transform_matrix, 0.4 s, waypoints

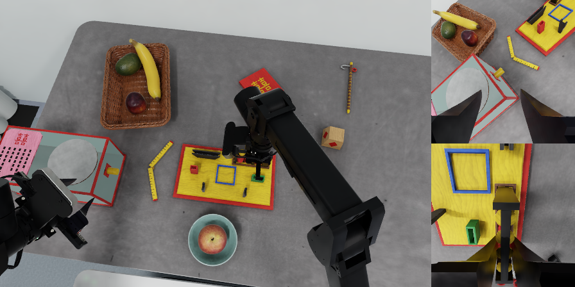R 407 -81 67, -1 -5 -100, 100 -1 -1, 14. L 234 288 211, 62 -18 -76, -60 -73 -32, 49. Camera 144 5 765, 38 4 -92, 11 -99 0
right matrix: 0.010 1.000 -0.009 0.407 0.998 -0.011 -0.054 -0.081 -0.054 -0.008 -0.999 0.067; gripper: 0.014
left matrix: 0.503 -0.604 0.618 0.234 -0.657 -0.732 -0.180 0.288 0.561 -0.316 -0.765 0.211; gripper: 0.049

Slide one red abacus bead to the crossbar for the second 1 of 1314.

right gripper: 0.028
left matrix: 0.503 -0.604 0.619 0.234 -0.657 -0.732 -0.180 0.289 0.561 -0.316 -0.765 0.211; gripper: 0.050
